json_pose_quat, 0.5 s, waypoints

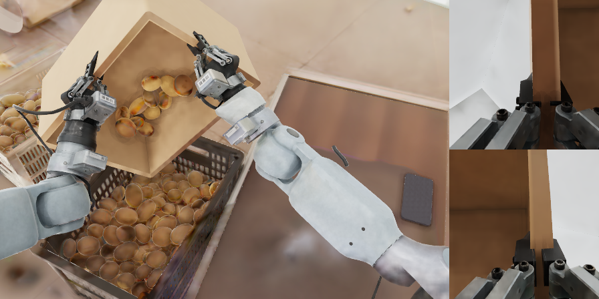R 766 3 483, 69 55 48, 3 -68 73, 6. L 754 176 443, 89 -19 42, 18 -71 -68, 5. Camera 68 -26 926, 66 -4 -75, -6 -100 0
{"right": {"position": [0.766, 0.003, 0.483], "rotation": [0.137, 0.343, 0.376, 0.850], "gripper": 0.006}, "left": {"position": [0.754, 0.176, 0.443], "rotation": [0.268, -0.464, 0.272, -0.799], "gripper": 0.005}}

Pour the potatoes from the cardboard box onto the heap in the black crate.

{"right": {"position": [0.693, -0.016, 0.455], "rotation": [0.223, 0.233, 0.322, 0.890], "gripper": 0.000}, "left": {"position": [0.711, 0.157, 0.415], "rotation": [0.274, -0.325, 0.265, -0.865], "gripper": 0.000}}
